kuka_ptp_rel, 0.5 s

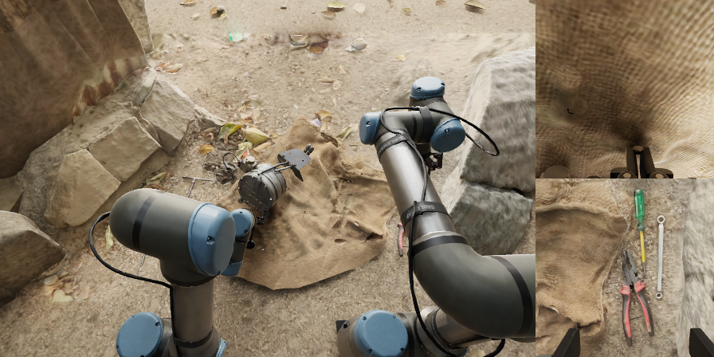R joints -89 -90 -97 -92 80 22, 450 -474 282, -14 -21 -97, -32 -92 24, 87. L joints -108 -114 -141 13 97 171, 429 57 19, 46 0 -89, 11 99 5, 7. Camera -112 -24 1110, 55 0 -83, -1 -100 -1

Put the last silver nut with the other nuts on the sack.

R: GRIP(87.6)
L: PTP_REL {A1 -2.36, A2 6.20, A3 -0.59, A4 -6.38, A5 0.93, A6 -2.22}
L: GRIP(0.1)
